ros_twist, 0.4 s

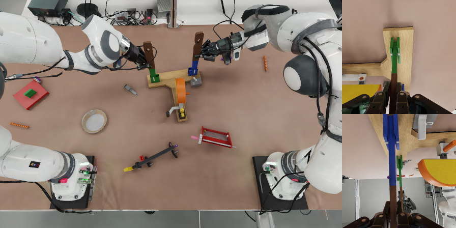R 561 -114 194, -17 95 -28, -99 -17 1, 11. L 507 143 185, 8 -53 -85, 99 15 0, 11. Camera -53 19 934, 35 1 -94, 0 -100 -1

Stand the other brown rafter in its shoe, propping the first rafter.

right_twist: {linear: {x: -0.004, y: 0.044, z: -0.005}, angular: {x: -0.29, y: -0.03, z: 0.01}}
right_gripper: {position: 0.000}
left_twist: {linear: {x: 0.001, y: -0.042, z: -0.001}, angular: {x: 0.29, y: 0.00, z: 0.00}}
left_gripper: {position: 0.000}
